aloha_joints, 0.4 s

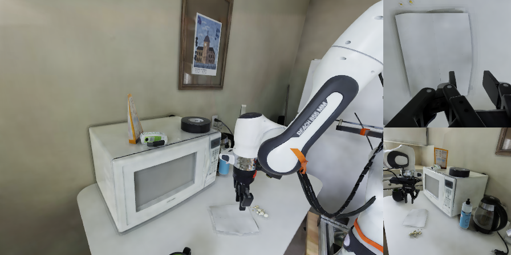R joints 8 -7 -3 -162 -8 152 -28, 352 25 131, -4 -6 -100, -64 77 -2, 40. Camera 226 544 580, 56 -77 -31, -80 -60 6
[0.136, -0.127, -0.054, -2.830, -0.144, 2.661, -0.489, 0.46]

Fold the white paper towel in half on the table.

[0.148, -0.293, -0.067, -2.841, -0.110, 2.499, -0.545, 0.46]
